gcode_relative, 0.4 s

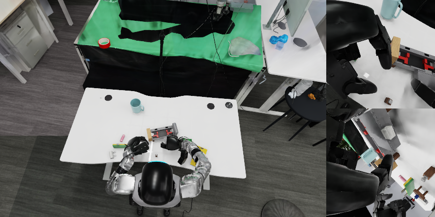R 317 -59 48, 50 11 -86, -25 97 -2, 89, tips -15 32 131, -16 135 130, -48 45 63. L 257 89 107, -6 -62 -78, -100 7 3, 35, tips 5 -67 132, 5 -106 131, -40 -46 63. Camera -133 -16 1255, 51 1 -86, 5 -100 2

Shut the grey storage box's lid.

T1 G91 G1 X-0.5 Y0.4 Z-11.1 A0.0 B0.0 C0.0 S95.2
T2 G91 G1 X0.0 Y0.0 Z0.0 A0.0 B0.0 C0.0 S40.0
